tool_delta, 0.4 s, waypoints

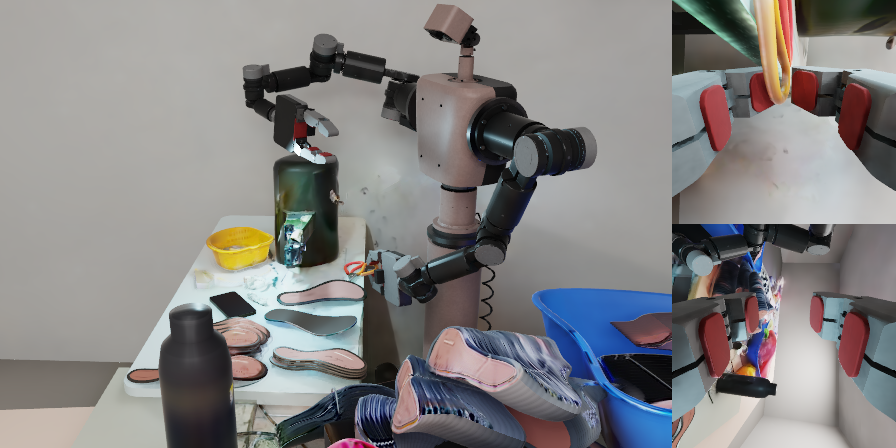R -15 441 1812, 57 13 -81, 8 -99 -11, 60. L 114 881 2027, -30 22 93, -6 -98 21, 9. Camera 889, 0 34 94, 100 0 0

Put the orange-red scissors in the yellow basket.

R502500501500501500501 L501505508499500499501
